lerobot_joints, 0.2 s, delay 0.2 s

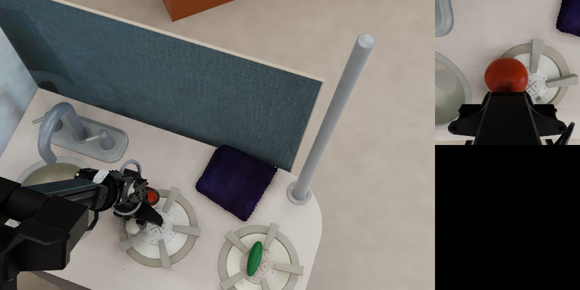R joints -3 33 32 -1 23 3, 282 -14 28, 0 -1 -100, -7 -100 1, 24. Camera 100 -204 886, 37 11 -92, 28 -96 0
{"j1.pos": -2.6, "j2.pos": 32.7, "j3.pos": 32.2, "j4.pos": -1.2, "j5.pos": 23.2, "j6.pos": 2.8, "grip.pos": 43}

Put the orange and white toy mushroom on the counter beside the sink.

{"j1.pos": -1.8, "j2.pos": 23.5, "j3.pos": 33.8, "j4.pos": -1.4, "j5.pos": 31.4, "j6.pos": 3.1, "grip.pos": 0}
